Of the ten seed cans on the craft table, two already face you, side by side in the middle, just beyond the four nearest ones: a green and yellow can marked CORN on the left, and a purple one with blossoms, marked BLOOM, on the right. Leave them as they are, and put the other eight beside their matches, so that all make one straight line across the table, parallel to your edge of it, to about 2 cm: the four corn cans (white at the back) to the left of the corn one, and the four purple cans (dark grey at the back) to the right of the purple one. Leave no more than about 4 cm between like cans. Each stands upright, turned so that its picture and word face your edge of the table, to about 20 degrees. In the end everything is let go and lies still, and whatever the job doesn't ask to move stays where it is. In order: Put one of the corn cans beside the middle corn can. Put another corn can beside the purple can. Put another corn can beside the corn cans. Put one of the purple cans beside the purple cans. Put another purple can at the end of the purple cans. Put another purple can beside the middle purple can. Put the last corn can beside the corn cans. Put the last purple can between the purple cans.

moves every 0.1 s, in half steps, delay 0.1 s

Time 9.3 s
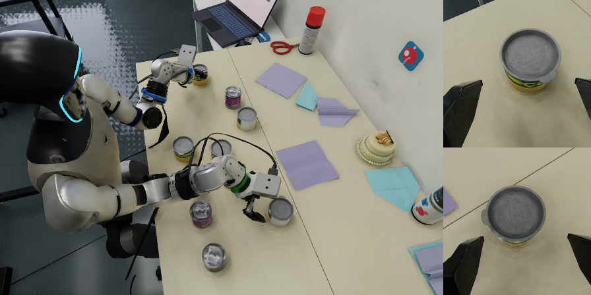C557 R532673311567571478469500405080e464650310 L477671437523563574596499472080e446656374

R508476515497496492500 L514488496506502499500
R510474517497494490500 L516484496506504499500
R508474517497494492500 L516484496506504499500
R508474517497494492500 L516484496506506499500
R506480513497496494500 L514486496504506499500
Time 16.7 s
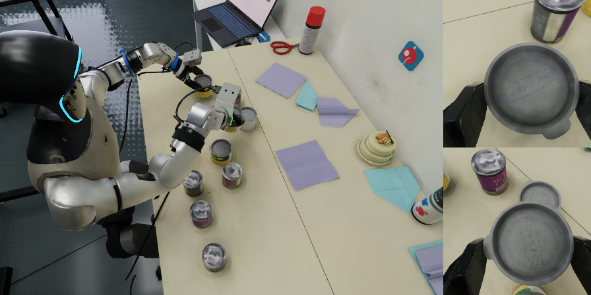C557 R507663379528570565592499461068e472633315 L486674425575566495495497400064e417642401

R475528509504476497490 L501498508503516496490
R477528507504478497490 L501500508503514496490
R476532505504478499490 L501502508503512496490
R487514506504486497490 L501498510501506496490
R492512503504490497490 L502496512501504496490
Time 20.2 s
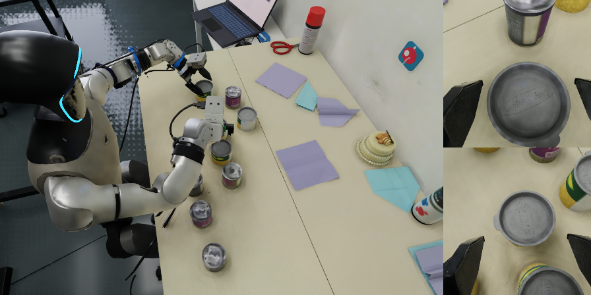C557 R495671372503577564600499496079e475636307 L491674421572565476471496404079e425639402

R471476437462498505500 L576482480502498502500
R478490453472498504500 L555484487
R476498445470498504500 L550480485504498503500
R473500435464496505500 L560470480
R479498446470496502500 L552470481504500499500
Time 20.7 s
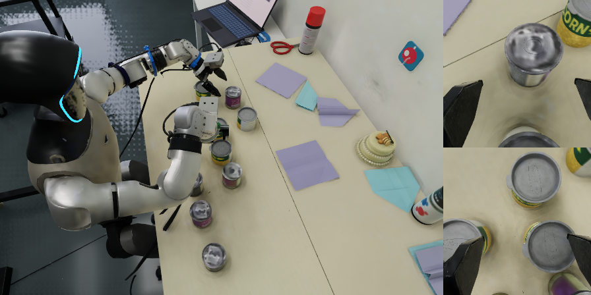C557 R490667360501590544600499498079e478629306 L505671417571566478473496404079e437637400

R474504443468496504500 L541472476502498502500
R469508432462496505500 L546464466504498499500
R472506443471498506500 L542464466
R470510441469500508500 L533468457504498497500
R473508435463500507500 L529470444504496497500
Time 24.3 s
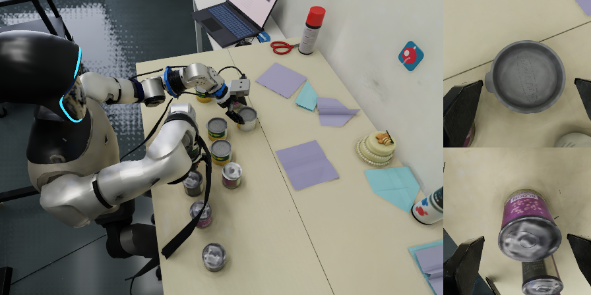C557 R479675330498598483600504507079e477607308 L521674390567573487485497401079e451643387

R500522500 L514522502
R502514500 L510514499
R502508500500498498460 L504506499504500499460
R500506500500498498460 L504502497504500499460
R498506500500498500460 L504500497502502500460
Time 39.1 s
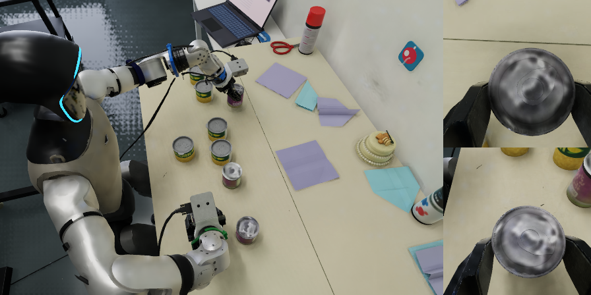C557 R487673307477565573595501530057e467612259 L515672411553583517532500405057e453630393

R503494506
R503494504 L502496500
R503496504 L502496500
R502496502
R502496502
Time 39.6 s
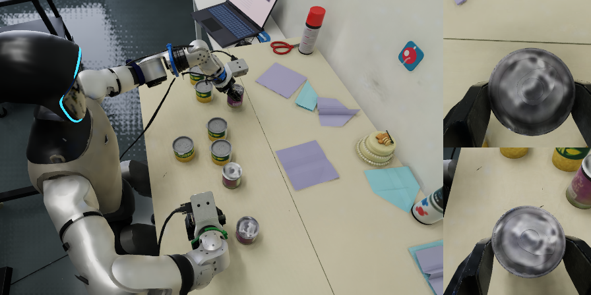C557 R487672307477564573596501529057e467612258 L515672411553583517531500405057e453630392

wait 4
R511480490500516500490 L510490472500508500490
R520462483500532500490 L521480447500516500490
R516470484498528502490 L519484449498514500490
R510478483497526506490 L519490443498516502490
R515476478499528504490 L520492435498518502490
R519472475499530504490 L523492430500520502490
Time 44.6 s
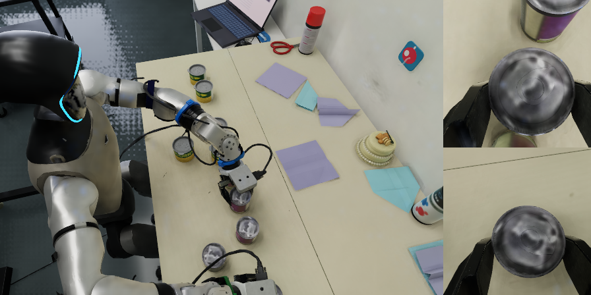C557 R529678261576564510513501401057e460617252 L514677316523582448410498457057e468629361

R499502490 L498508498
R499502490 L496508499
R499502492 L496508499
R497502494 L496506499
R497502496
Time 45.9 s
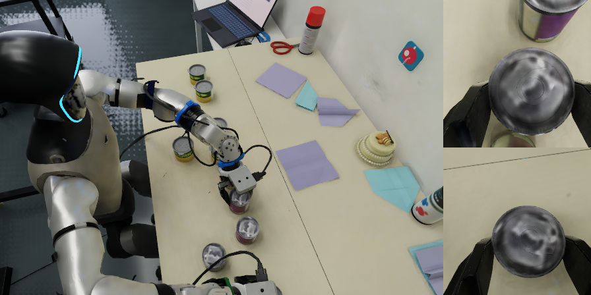C557 R529678260576565510512500401058e460617252 L513678315523582448410498457058e468629361

R494486501500494500513 L499486504500506500513
R490474501500488500500 L501470506498512498500
R487460506499484506500 L498444518504520497500
R485456510500482514500 L496426527510522499500
R477462507497482523500 L485432542516526500500
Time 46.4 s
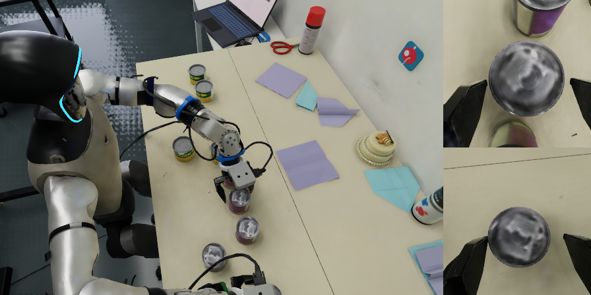C557 R526673258574567512517499401072e457614251 L512674318517584448407496463072e468627363

R468470504496482529500 L474448548521528503500
R460480505495484535508 L457470552525534505508
R455488510493484537508 L444482552527536503508
R469496510495488525500e500502500 L462490533518524500505
R472500518493488523500e506506501 L460492530518524498500
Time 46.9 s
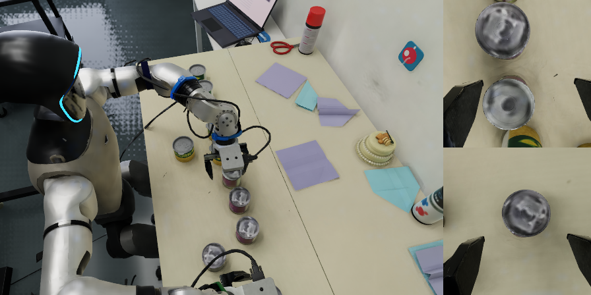C557 R519668259557581517528500404079e455609251 L504666328504591458402496482078e468618371

R478494531493484523500 L454494536520526497500
R485486536494484519500 L457492538520524497500
R477496539493484523500 L455494538520524497500
R473500542489484526500 L452496547522526495500
R475500542491484523500 L457496544520522495500
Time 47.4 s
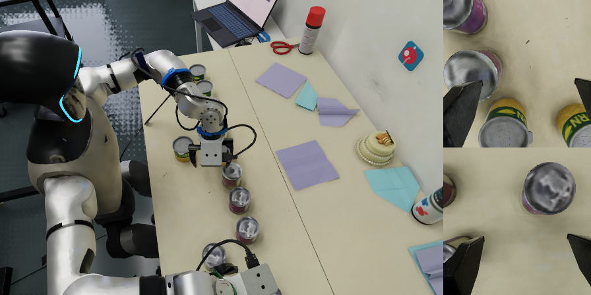C557 R512669263536592516538501407079e458609252 L492667337496596473400496501079e465614378

R471498542489484526500 L455496544521526493500
R468498545488482528500 L454496549523528493500
R473496540491484523500 L463496543519524493500
R473496538489484524500 L465500539519526493500
R473496540489484524500 L469500540521526491500
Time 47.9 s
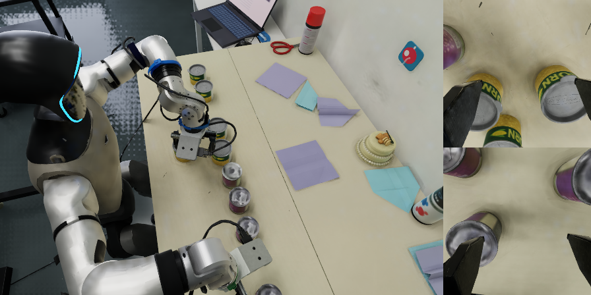C557 R505669270516598509548500412079e464609256 L481668348494599490402496520079e461610385

R477496537491486521500 L475498536517522490500
R475496527489486522500 L478500531517520490500e488496514
R479496527489486520500 L484502528515518490500e489496512
R481494527490486517500 L487500524515518490500
R487494520492488513500 L491500521511514492500
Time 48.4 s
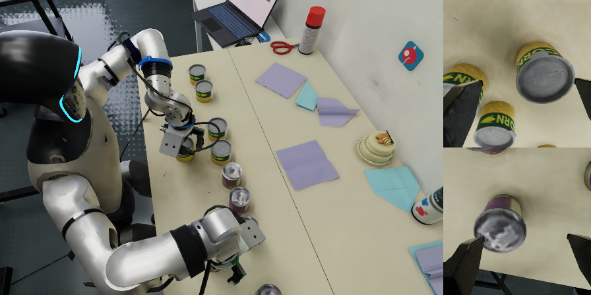C557 R499669276498600500557501418079e470609263 L474669355498600504407496536079e458608388

R488494518493488511500 L494500517509512493500
R492494515491488509500 L496500517509512493500
R492494515491490509500 L498500514509512491500
R492492515493490509500e512478529 L498500514509510491500
R492492513493490507500e510474529 L498500514509510493500
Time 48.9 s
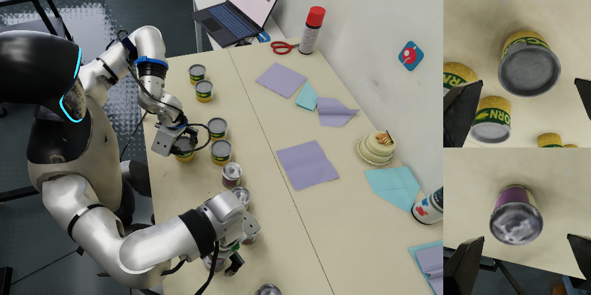C557 R496669279489599494563502422079e473609267 L471669358501599511410496544079e457606388

R493498511495492507500 L499498510507508493500
R489504512499494506500 L503498506503504496500
R499498508 L506498501
R503496508 L508496501
R503496508 L508496501
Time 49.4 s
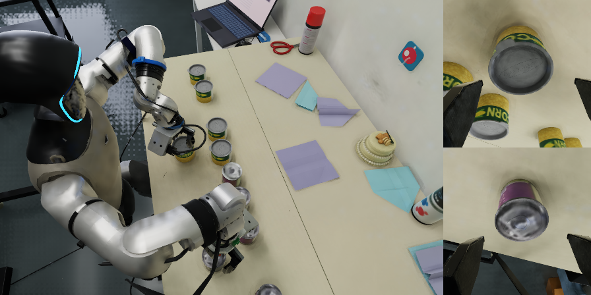C557 R495668280485598490565502424079e475606270 L469670360503599515413495548079e457606388

R503496510 L508496501
R501496508 L506498499
R501498504 L504498499
hold
hold
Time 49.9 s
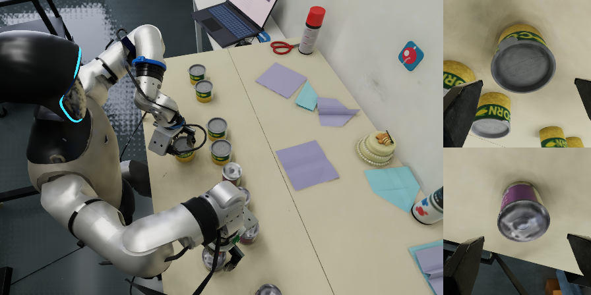C557 R495668281486598490566502425079e475606270 L470670360504599515413496549079e457606388

hold
R500516500 L504516499500504500500
R498534500 L506532499500510500500
R496548503 L504546501500512500500
R496552503 L502548502500512500500
R500534502 L500532502500506500500
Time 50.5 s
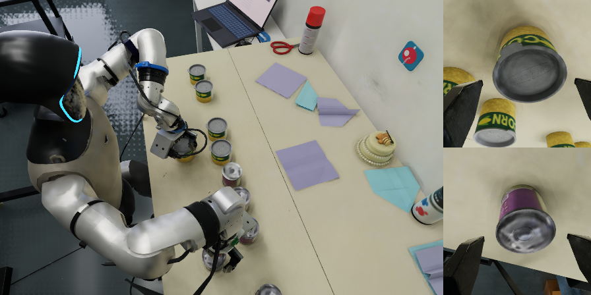C557 R495673281486598490567502426079e475608270 L471675360506599515415497553079e458608388

R500524500 L498524500
R500522500 L496522501
R498520498 L496520503
R500514500 L498514502
R500508498500502502460 L496508501500502502460
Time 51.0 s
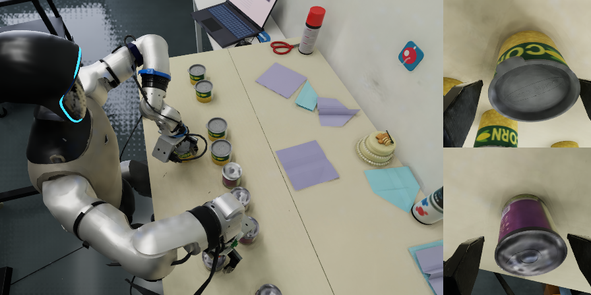C557 R495679281486599490567502426079e476611270 L472679360507599515416498554079e459611387

R497506496498502502460 L494506499500502502460
R497504496498502500460 L494504499499502504460
R499504494498502500460 L496504501500500502460
R499504496498502500460 L494504499500502502460
R499504494498502500460 L494504501500500502460
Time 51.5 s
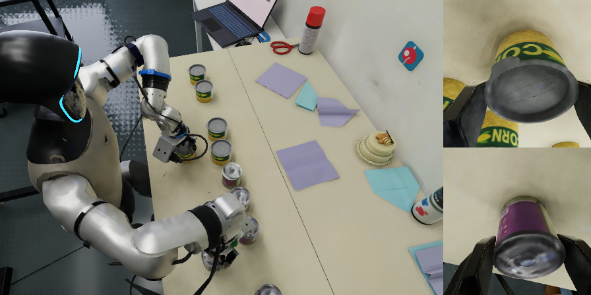C557 R495679282486599490567502425057e476611271 L472680360507599515416498554065e459611387

R497492496500494500490 L496492501500506502490
R497482496500488500490 L496482501498512502490
R503474496498478500490 L497474508500520502490
R510472497498472500490 L500474514500526500490
R509482495498480500490 L499484510500520502490
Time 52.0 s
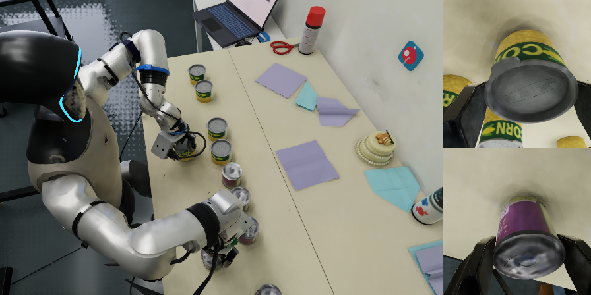C557 R495676281486599490572503431057e476610270 L472677361508599514420499560065e458608389

R505492495498488498490e499484506 L497494504500512502490
R504496497e499488504
L502496502
R496500503 L502496500
L502496500
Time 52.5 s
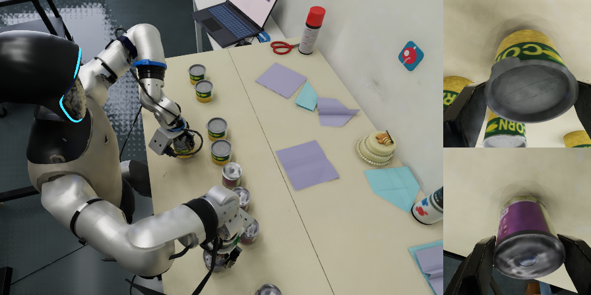C557 R496675280488598487577501436057e475607271 L472676362508599513425498566065e455606390

hold
hold
hold
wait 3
R508494499500486500490 L502494514500512500490
R514488498500472500490 L504486530500524500490
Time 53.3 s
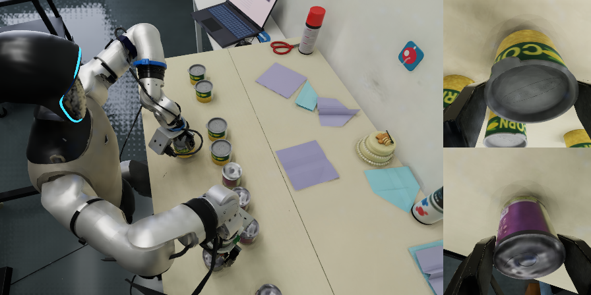C557 R496674281487598488578503437057e475607271 L472675363509599513425498566065e454605391

R525488493498458498490 L506486542500536502490
R527490490498454500490 L502492546501542504490
R533494488496450501490 L503496552503546504490
R535496489496450499490 L503498554503548504490
R537498489496450499490 L505500556503548504490
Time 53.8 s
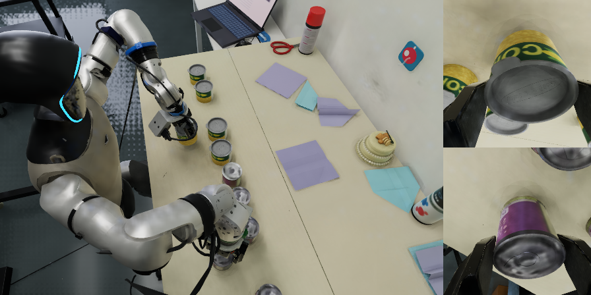C557 R500672280490599487591504459057e475604272 L473672372512599510441499581065e444602398

R537498489498450498490 L508500557501548504490
R541498490498450498490 L510502559503548504490
R543498490498450498490 L512502561503548506490
R543498488497452496490 L516504560503548504490
R541500488498450498490 L520504560503546504490
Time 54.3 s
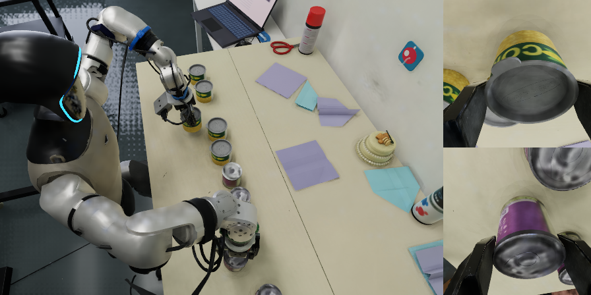C557 R509671279497599485600503499057e475603273 L477671385516599505477499597064e437601400

R537502489496450499490 L526506555503544504490
R537502487496452499490 L529508551503542504490
R533506490496452499490 L533510548502540502490
R533510490498452500490 L534512544502538502490
R521506491498468500490 L524508531502522500490
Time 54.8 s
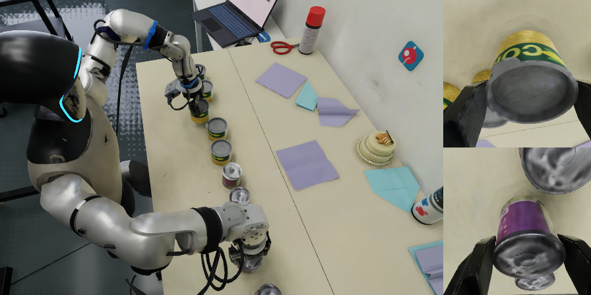C557 R517672277503599485594502535057e476606273 L483673395515599499511499599064e441603399

R519510493498474498490 L522512527502518500490e516520498
R515512494498476498490 L521516521500516500490e516522498
R517516492498476498490 L525514521502518498490
R515514494498478498490 L524508517501514496490
R511512494498482498490 L516512514502512498490
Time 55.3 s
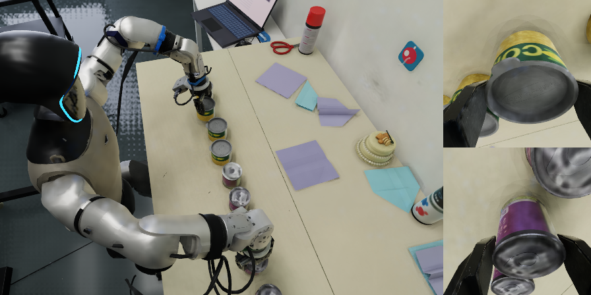C557 R520675277506599486585503553057e477609274 L488676400514599497527499596064e446606398

R509512495498486498490 L512514513502510500490
R509512495498488498490 L508514515502508502490
R507508495498492498490 L506510513
R505508493498494498490 L502512512502504500490
R503512494498494500490 L499514508502504500490
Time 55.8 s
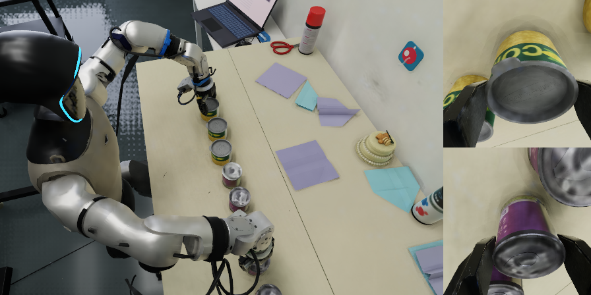C557 R522678277508599487579502562057e478612274 L491678401515599496534499594064e448608397

R503512492 L499512506
R503504494 L497506506
R501502494 L499504506
R501502492 L497504506
R499502492 L497504506
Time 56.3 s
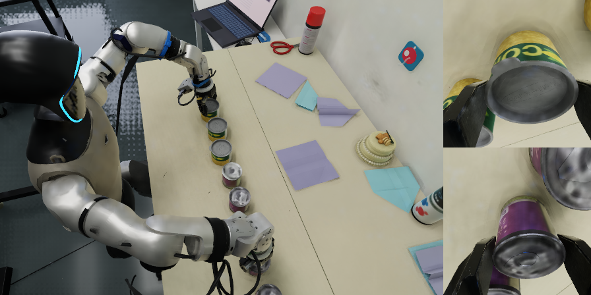C557 R522679277508599487577502563057e478613275 L491680401515599496536498593064e448609397

R501502494 L497502506
R499502494 L497502506
R499502494 L498502502
R499502496
R499502496
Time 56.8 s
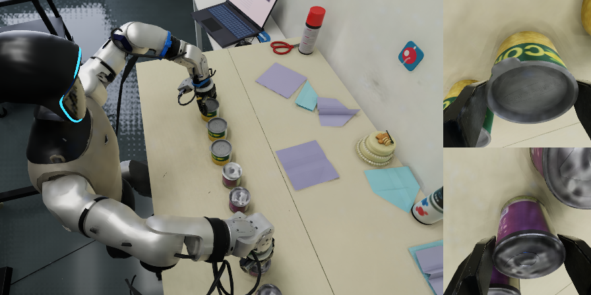C557 R522679276508599486577502564057e478613275 L491680402515599496536498593064e448609397

R499502496
hold
hold
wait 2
R498500500500500500516 L498500500500500500516
R498498500500500500516 L498498500498500500516
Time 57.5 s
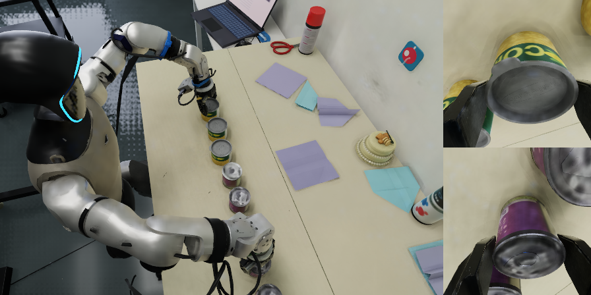C557 R522679276508599486577503563058e478613275 L491680402515599496536498593065e448609397

R498486502500504500513 L498486500498496500513
R501474504500508500500 L500474502500492500500
R501448508502510498500 L500456502500488498500
R500432512504510497500 L500446498500486498500
R496442515504510499500 L493452495498486498500
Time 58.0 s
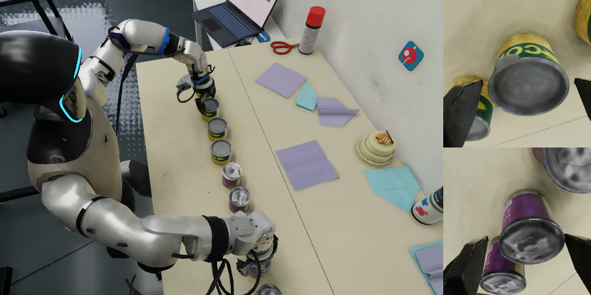C557 R522674275508598484580504560072e477610274 L489676402514599497531498595079e447607397

R494460513504512501500 L489462491498488498500
R489474506504512501508 L487466490498490498500
R486478502504510499508 L490466485497494496500
R484482500504508499500 L492470485497496496500
R489488506 L496478488
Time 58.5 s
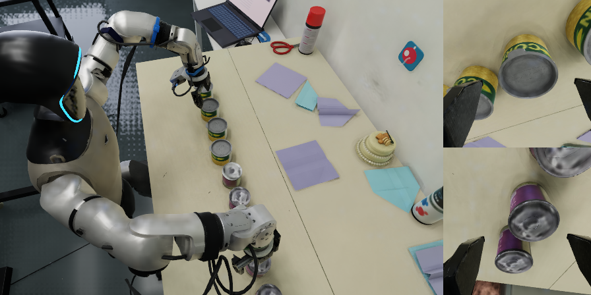C557 R519667275506598484585504553079e475604272 L486668402514599499523498597079e443602398

R484480504502504498500 L496472488498496498500
R480470501502506498500 L494460487500494498500
R486476500 L496468488
R493490505 L499482490
R499494508 L505492493
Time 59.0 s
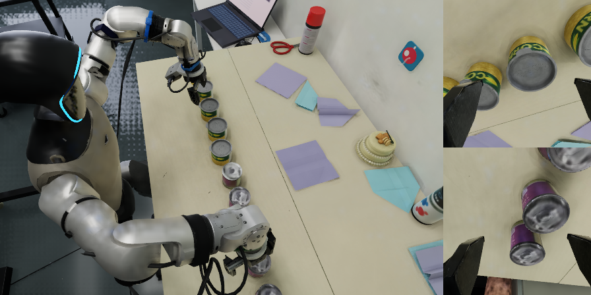C557 R516663273505599484587503549079e472601269 L484663401513599500519498598079e440600399

R501494510 L507492493
R503492510 L509492493
R503492510 L509492493
R503494508 L505494495
R503496506 L503496496
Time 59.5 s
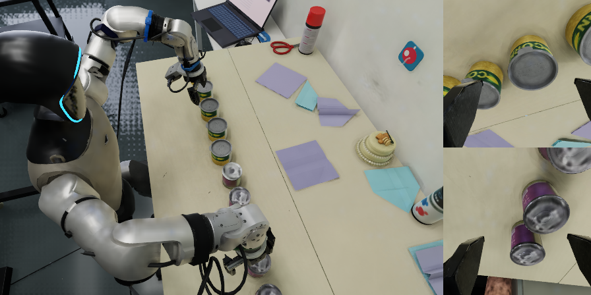C557 R516663274505599484587503549079e472601269 L484663400514599499519498598079e440600399

R503498504 L502498498
hold
hold
hold
hold
